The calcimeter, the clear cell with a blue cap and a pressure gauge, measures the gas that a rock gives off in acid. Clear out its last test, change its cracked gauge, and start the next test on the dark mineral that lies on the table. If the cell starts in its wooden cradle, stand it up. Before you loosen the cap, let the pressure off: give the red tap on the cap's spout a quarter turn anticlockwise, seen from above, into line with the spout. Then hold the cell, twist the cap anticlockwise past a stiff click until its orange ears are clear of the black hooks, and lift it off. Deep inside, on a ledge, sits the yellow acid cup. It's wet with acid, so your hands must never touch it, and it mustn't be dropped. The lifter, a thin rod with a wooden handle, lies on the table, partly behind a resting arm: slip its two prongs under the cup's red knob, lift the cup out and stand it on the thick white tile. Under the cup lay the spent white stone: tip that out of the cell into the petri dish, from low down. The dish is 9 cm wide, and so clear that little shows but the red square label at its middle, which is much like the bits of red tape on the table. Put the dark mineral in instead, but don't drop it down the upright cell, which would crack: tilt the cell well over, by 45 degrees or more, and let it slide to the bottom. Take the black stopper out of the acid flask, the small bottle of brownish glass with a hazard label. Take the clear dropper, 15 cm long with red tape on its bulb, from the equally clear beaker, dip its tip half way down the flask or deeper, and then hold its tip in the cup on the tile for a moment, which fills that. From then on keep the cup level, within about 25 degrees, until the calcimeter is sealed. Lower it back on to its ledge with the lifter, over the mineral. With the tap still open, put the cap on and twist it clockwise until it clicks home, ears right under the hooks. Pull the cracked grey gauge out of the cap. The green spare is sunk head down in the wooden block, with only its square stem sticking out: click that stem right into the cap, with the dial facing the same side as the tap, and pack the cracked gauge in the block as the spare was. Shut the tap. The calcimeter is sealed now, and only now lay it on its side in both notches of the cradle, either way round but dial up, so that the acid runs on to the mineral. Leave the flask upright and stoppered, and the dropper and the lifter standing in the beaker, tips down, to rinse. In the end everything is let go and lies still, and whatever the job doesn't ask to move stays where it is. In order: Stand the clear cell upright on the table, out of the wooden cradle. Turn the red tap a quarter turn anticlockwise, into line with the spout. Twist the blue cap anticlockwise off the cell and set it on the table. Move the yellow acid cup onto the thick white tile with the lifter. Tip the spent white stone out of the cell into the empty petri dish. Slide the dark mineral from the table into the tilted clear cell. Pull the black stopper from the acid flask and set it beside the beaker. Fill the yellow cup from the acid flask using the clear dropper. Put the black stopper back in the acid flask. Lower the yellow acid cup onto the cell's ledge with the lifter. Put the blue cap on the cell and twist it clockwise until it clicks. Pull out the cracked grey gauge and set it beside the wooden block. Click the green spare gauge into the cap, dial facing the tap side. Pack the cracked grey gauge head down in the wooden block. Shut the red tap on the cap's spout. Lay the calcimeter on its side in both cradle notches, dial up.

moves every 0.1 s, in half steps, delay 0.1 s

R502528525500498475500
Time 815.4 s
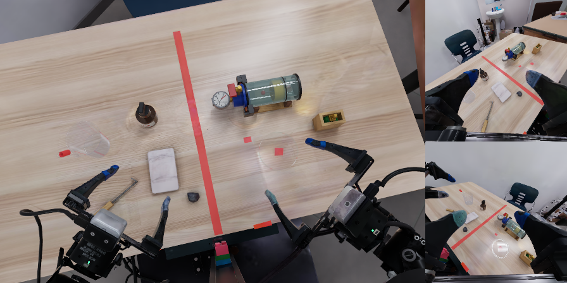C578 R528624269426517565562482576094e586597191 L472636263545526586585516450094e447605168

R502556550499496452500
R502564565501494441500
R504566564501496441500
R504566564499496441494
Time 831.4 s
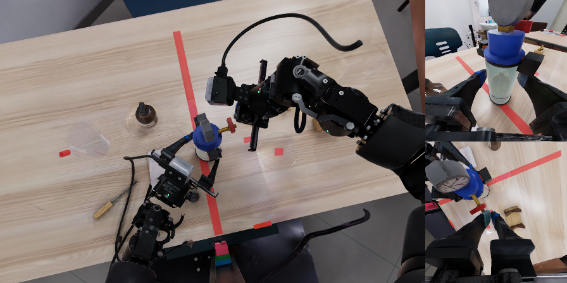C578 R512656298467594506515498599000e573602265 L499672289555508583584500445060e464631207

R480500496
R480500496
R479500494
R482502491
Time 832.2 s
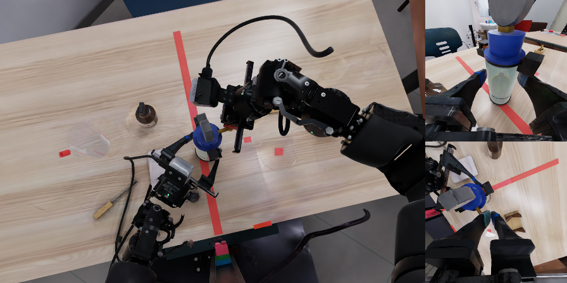C578 R506655297468594508516497599000e569603266 L499672289555508583584500445060e464631207

R496502493
R495498504
R496490512
R500470506
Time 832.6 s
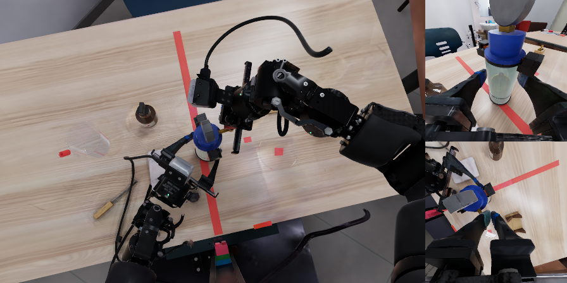C578 R505655297468594507515498599000e569603266 L499672289555508583584500445060e464631207

R507454502
R511448488508506518514
R522452482518514534513
R532470464521518544526
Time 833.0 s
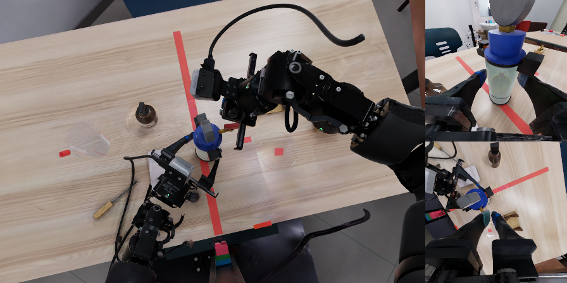C578 R506647297460591511518496598007e574600264 L499672289555508583584500445060e464631207

R527478453523518549517
R529492448522520547521
R527500449522522547513
R523514448520522548522
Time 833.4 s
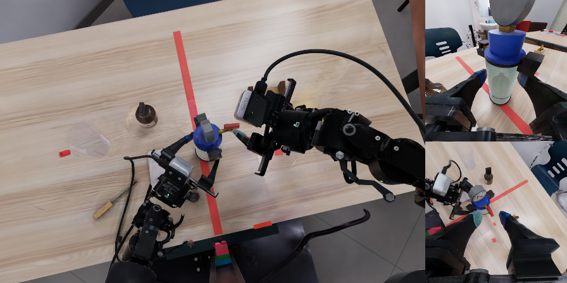C578 R512643291436569534537489592036e592598248 L499672289555508583584500445060e464631207

R521524449518522549516
R508540449515516552516
R502552455517512551509
R491562461517508551512
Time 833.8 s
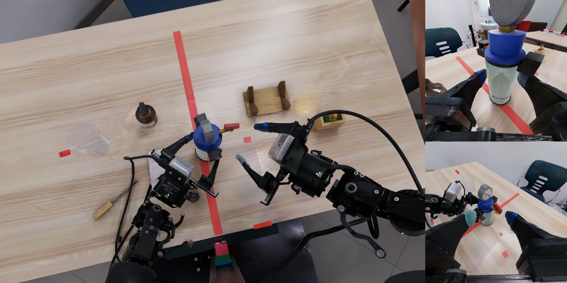C578 R514646282421533552553492585059e596598238 L499672289555508583584500445060e464631207

R486568465517504551508
R493550479507502527500
R503530491e484522482
R506504498e500502487
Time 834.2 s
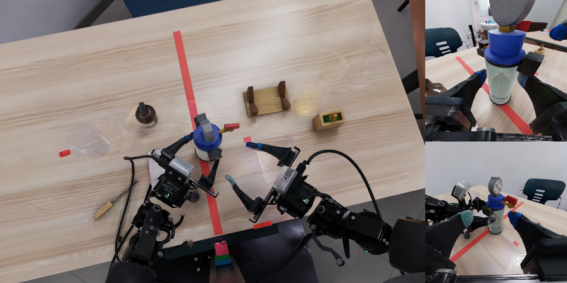C578 R511656276417506556556500583069e588612233 L499672289555508583584500445060e464631207

hold
hold
hold
hold
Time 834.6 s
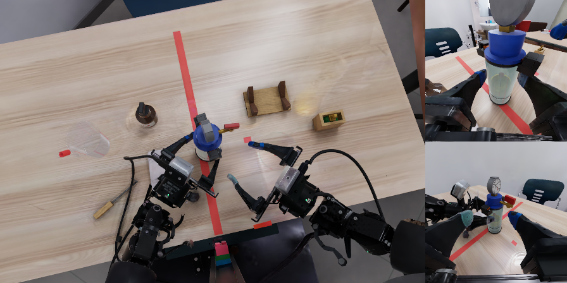C578 R512656277417506556556499583069e588612232 L499672289555508583584500445060e464631207

hold
hold
hold
R517492513494494477490
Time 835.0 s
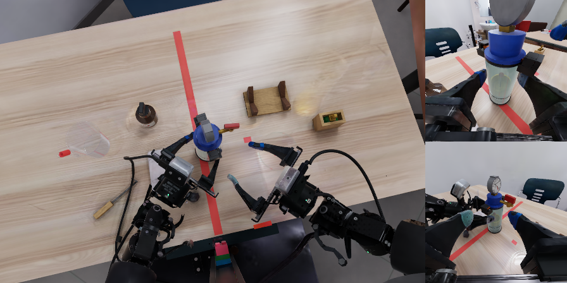C578 R512656277417506556556499583069e589611232 L499672289555508583584500445060e464631207

R539484527489488453490
R545466542490484444481
R532460540489482447487
R516460543485482448474
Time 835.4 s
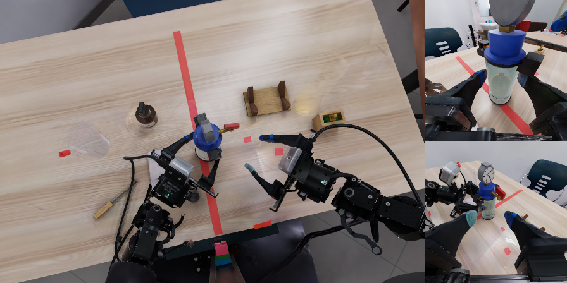C578 R520655282421539547547490588051e596600237 L499672289555508583584500445060e464631207

R509462552483484449481
R490460558482482451474
R477466556479482450483
R465476547478480453484
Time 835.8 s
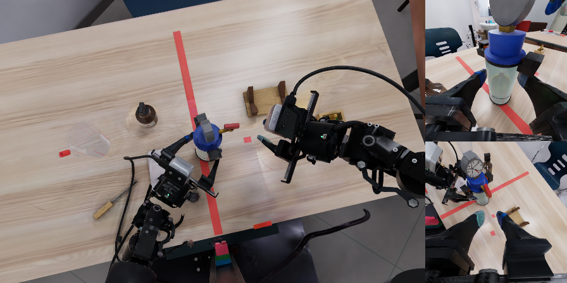C578 R521649292441577525529491595014e593596247 L499672289555508583584500445060e464631207

R469486540478482453493
R473508526480486460490
R474526517485488469495
R486546509490494482500
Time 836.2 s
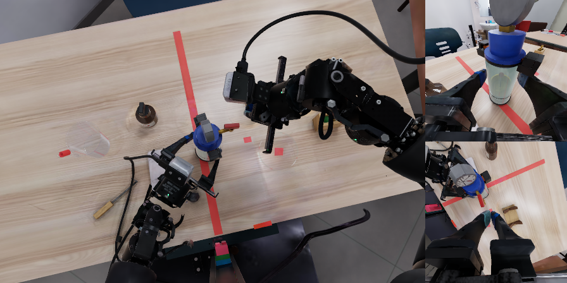C578 R516650297464593509516497599000e580601260 L499672289555508583584500445060e464631207

R489552504496500495500
R497534503
R501516497
hold
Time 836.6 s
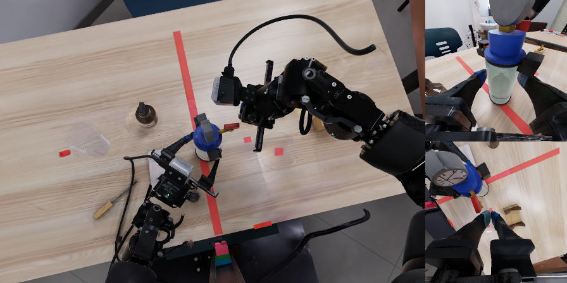C578 R515656298467594507516498599000e575604262 L499672289555508583584500445060e464631207

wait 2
R489500499
R482502497
R480500496
R481498500
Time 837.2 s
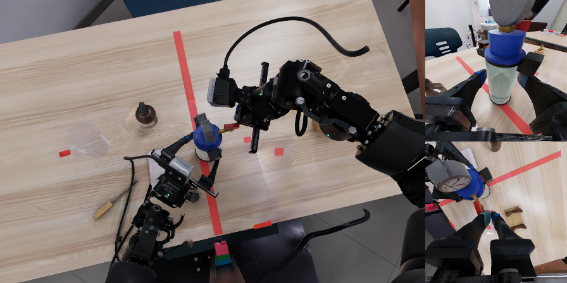C578 R512656297466594507516499599000e574604263 L499672289555508583584500445060e464631207

R481500500
R480500498
R480500498
R483500499
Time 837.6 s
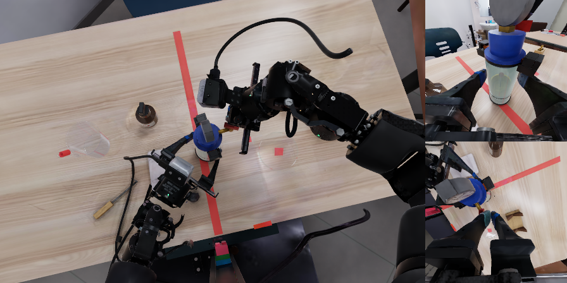C578 R508656297466594507516498599000e571605264 L499672289555508583584500445060e464631207

R483500493
R485500488
R490500482
R491498480
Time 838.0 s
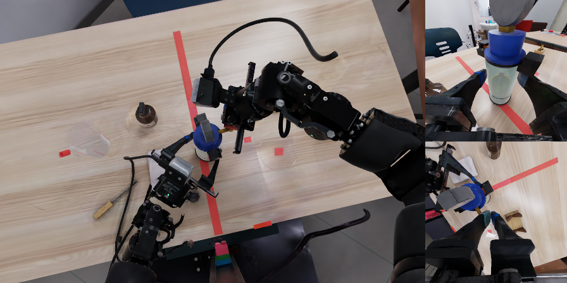C578 R506656297467594509518497598000e569605264 L499672289555508583584500445060e464631207

R493500485e501494504
R492502490496496501500e496492508
R491496499494496502500
R492488507494498502500
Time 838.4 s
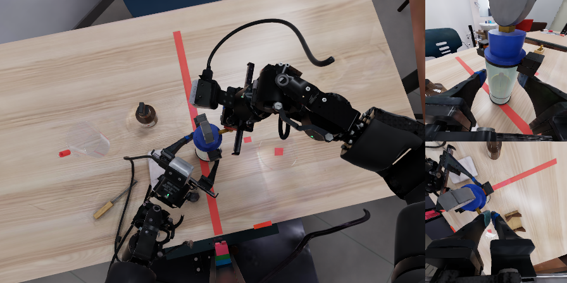C578 R506656297467594509517497599000e569604265 L499671289555508583584500445060e464631207

R495468504
R504452501
R513448489510506518514
R523450482520514534512
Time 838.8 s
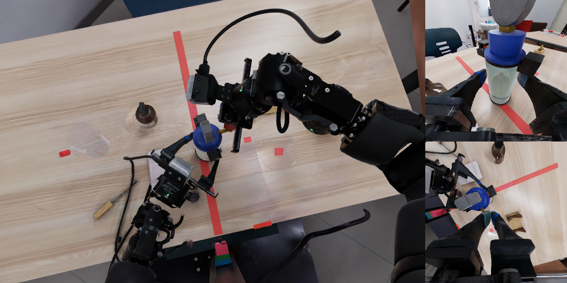C578 R505649296464593507516499599001e571602265 L499671289555508583584500445060e464631207

R532468464522518541525
R527474455524520547517
R530490450524522547522
R530502452522524547513
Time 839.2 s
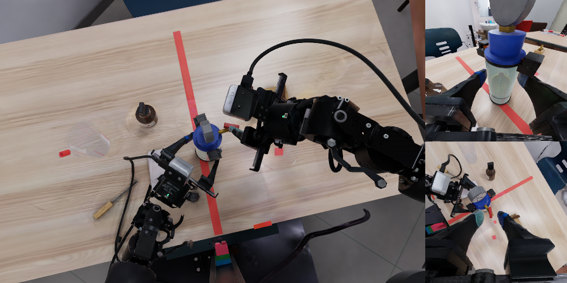C578 R510643291441575529533490594029e588600252 L499671289555508583584500445060e464631207

R525518449518522549522
R522526453516522549516
R512542454516516549517
R506552462518514549509
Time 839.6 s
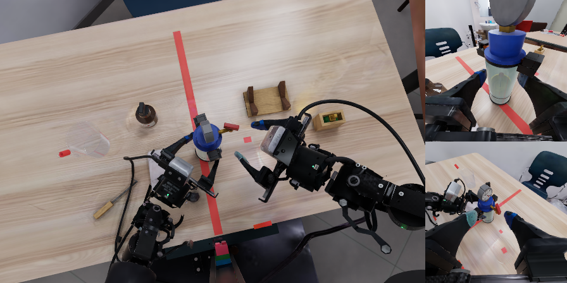C578 R514645283424543549551492586055e596597238 L499671289555508583584500445060e464631207

R491560467519508551512
R486564471519504551508
R494546483511502528500
R504526494
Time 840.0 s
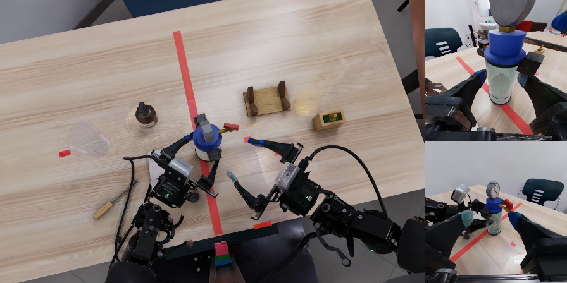C578 R511654277417507556556500583069e589610233 L499671289555508583584500445060e464631207

R505504503
hold
hold
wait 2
R521484518496492476483
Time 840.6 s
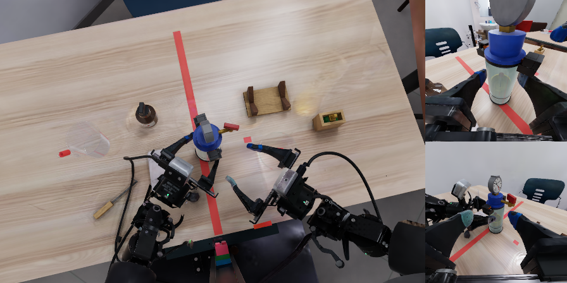C578 R511656276418506556556500583069e590609233 L499671289555508583584500445060e464631207

R540470533492484450483
R538450544492482444474
R517448539487480447483
R500454538482478451478
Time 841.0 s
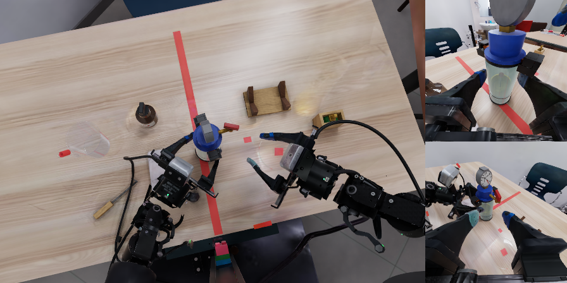C578 R520653283420538547546488588042e596599238 L499671289555508583584500445060e464631207

R491458543480478452486
R485468543479480450482
R480474540479480450488
R475488533477482449487
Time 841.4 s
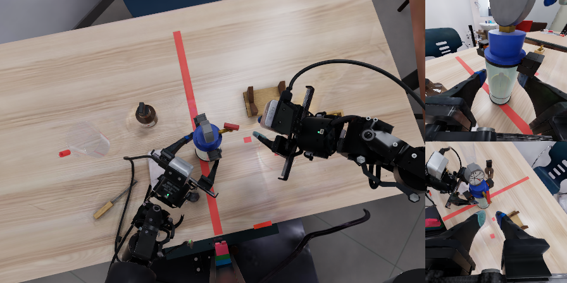C578 R519647291436572526529490595017e594595246 L499671289555508583584500445060e464631207

R484500539478486446493
R484520527482488458490
R484536522487492466494
R492552507491496480500
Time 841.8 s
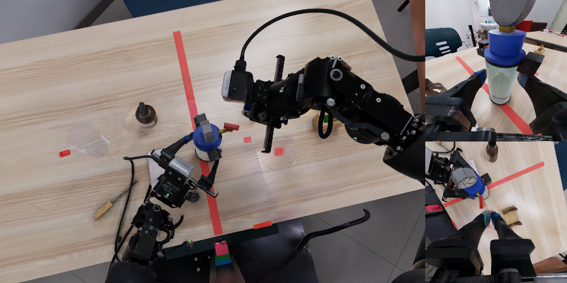C578 R515649298464593509517497599000e580601261 L499671289555508583584500445060e464631207

R490554501497498492500
R496534499
R503518495
R496504495
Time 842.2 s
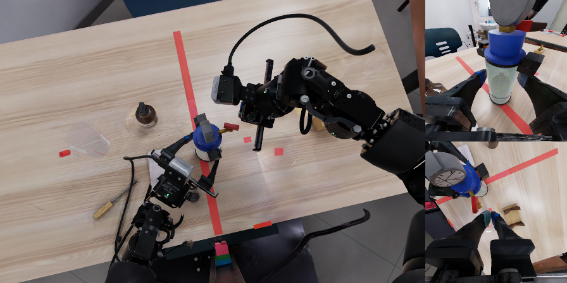C578 R515656298467594508516497599000e575603263 L499671289555508583584500445060e464631207

R499502496
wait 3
R491502497
R484500495
R480500496
R483500499
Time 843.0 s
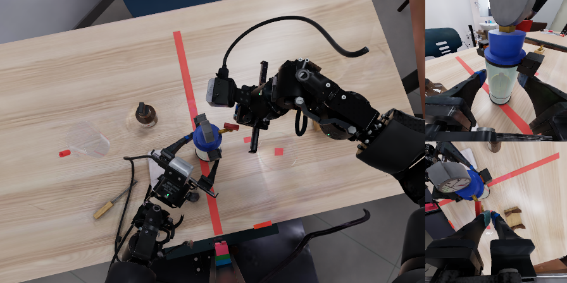C578 R512656297466594507515498599000e574604263 L499671289555508583584500445060e464631207

R483502499
R484500501
R484500501
R483498499
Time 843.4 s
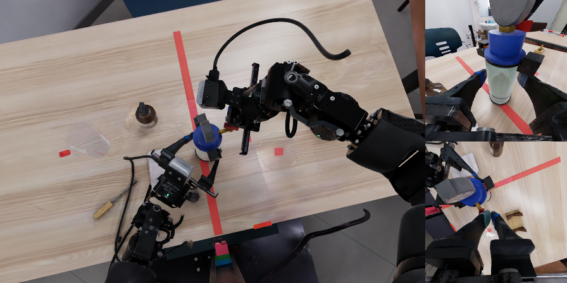C578 R508656297466594507515498599000e571604264 L499671289555508583584500445060e464631207

R485500494
R484500490
R491500486
R494500483
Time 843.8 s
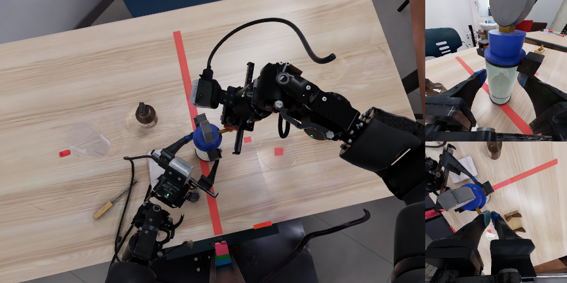C578 R506656297467594509517496599000e569605265 L499671289555508583584500445060e464631207

R496500487
R495502491
R493496498
R491488505
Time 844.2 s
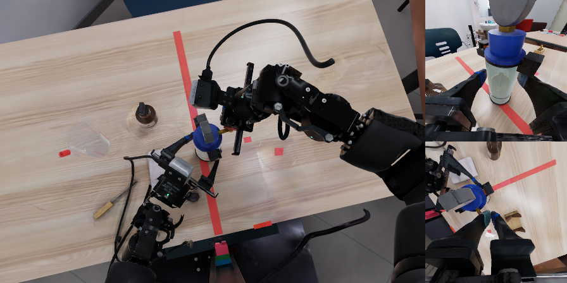C578 R506655297468594510517495599000e569605265 L499671289555508583583500445060e464631207

R495468504
R503452501
R513450496506508519514
R524454490514516535510e582484460
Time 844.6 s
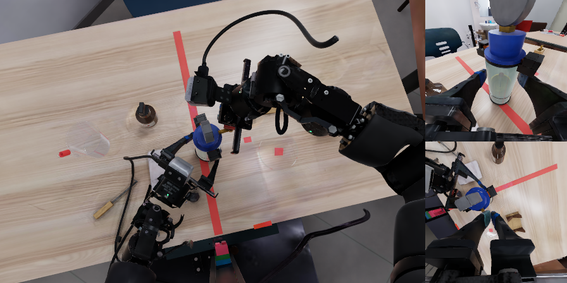C578 R505648296462592509516497599002e573603263 L499671289555508583584500445060e464631207

R534472476515520544520e600486433
R529478467518518549513
R529490459521522550521
R530496452520524548514
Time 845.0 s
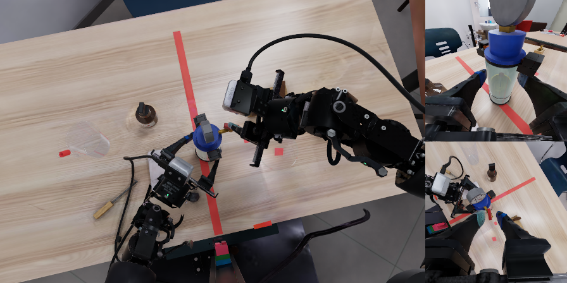C578 R510644293439575525531494595025e587600253 L499671289555508583584500445060e464631207

R525508441521524546522
R522518440523526545516
R511534444520518548520
R506548454518514549512
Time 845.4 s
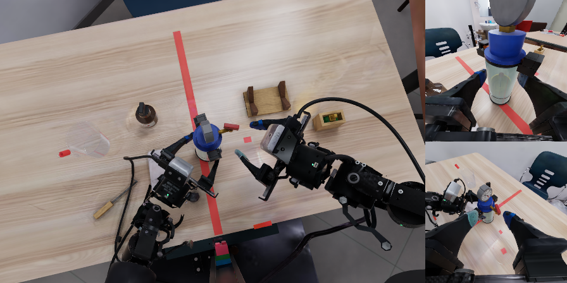C578 R513645283423543548549492587052e596598239 L499671289555508583584500445060e464631207

R500562475518512549515
R493568479519506551509
R499550492511504526505e455564473
R508532497e484522484
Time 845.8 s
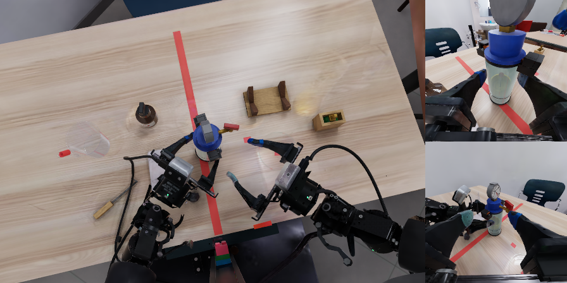C578 R511654276417506555555500584068e590610233 L499671289555508583584500445060e464631207

R509504508
R504500507
R504500507
R504500505
R504500505
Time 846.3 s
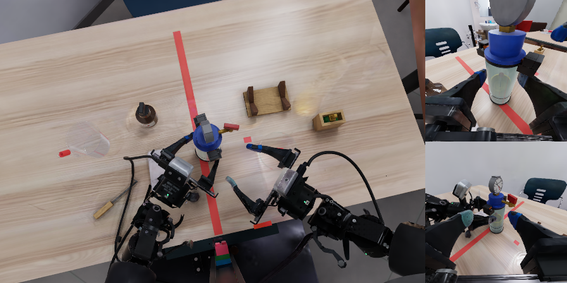C578 R511656276417506555555500583068e588613231 L499671289555508583584500445060e464631207

R503500503
hold
hold
hold
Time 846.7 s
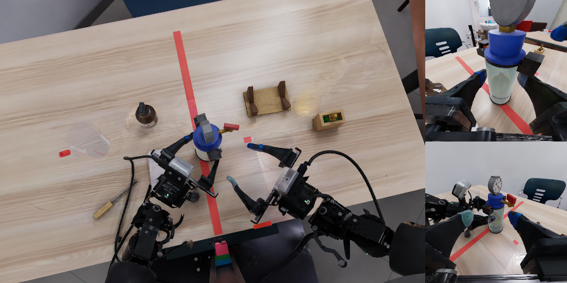C578 R512656276417506555555500583068e587613231 L499671289555508583584500445060e464631207

R485494513
R472488522
R473484526
R478486522
R490494520
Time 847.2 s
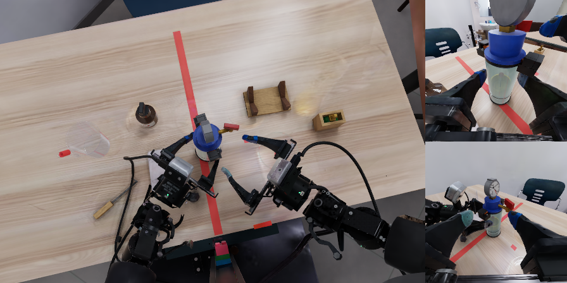C578 R509655281417507556556498583068e586613233 L499671289555508583584500445060e464631207

R496496518
R497502516
R496500514
R494500506
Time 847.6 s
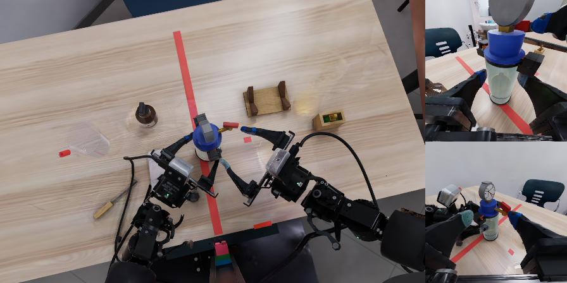C578 R508654285417507556556498583068e586614234 L499671289555508583584500445060e464631207

R496500501
R497500491
R501500485
R503500482
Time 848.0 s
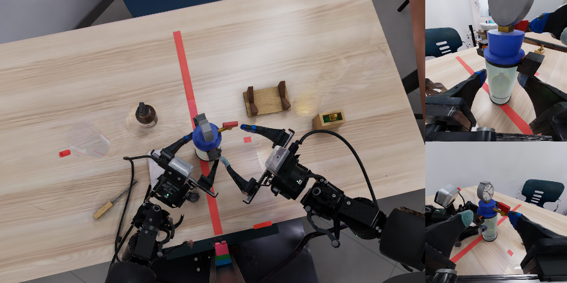C578 R508654285417507556556499583068e585614234 L499671289555508583584500445060e464631207

R500500481
R502498480
R501498478
R501498483
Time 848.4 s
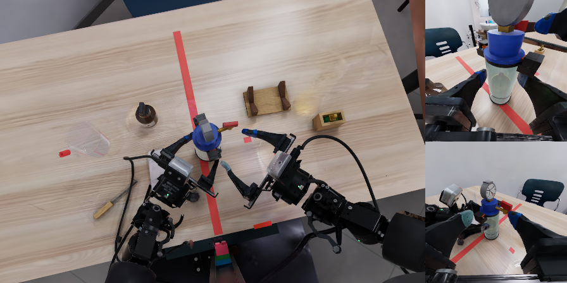C578 R509654282418507557557499582068e586614233 L499671289555508583584500445060e464631207

R498500488
R497500492
R497500492
R497500492
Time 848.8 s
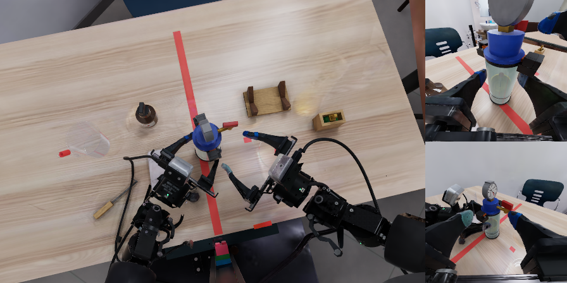C578 R509654282418506556557499582068e587613233 L499671289555508583584500445060e464631207

R496500493
R496500495
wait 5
R496500508
R494498515
R494500519
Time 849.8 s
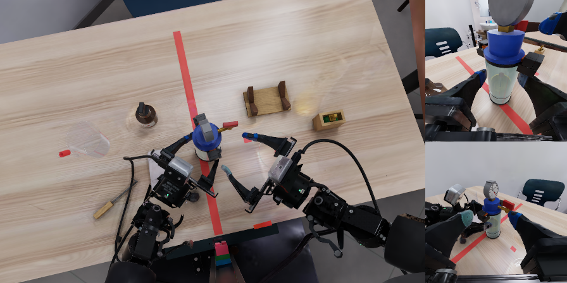C578 R509654281417506556556499583068e586613233 L499671289555508583584500445060e464631207

R494502519
R495502516
R497502518
R496502520
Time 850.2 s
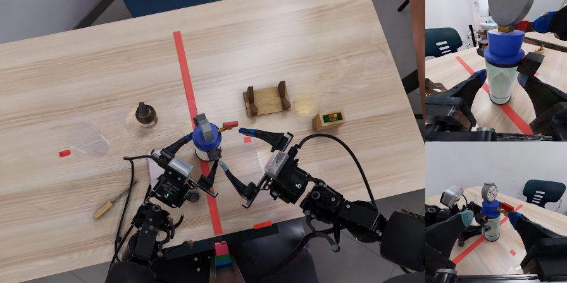C578 R507654283417506555555499583068e585614234 L499671289555508583584500445060e464631207

R496502518
R498500513
R501500510
R501500510
